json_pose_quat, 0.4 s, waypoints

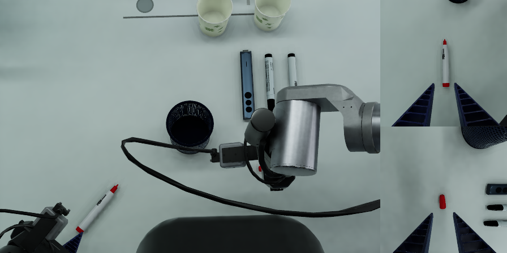R 303 -155 67, 0 6 -100, 100 2 0, 37. L 188 228 58, 49 -42 -77, -65 -76 0, 36. Camera 114 6 1129, 24 -1 -97, -3 -100 0
{"right": {"position": [0.303, -0.155, 0.067], "rotation": [0.023, -0.698, -0.715, -0.021], "gripper": 0.037}, "left": {"position": [0.188, 0.228, 0.058], "rotation": [0.119, 0.882, -0.325, 0.319], "gripper": 0.036}}

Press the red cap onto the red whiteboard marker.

{"right": {"position": [0.300, -0.155, 0.017], "rotation": [0.023, -0.686, -0.727, -0.022], "gripper": 0.036}, "left": {"position": [0.202, 0.210, 0.015]}}
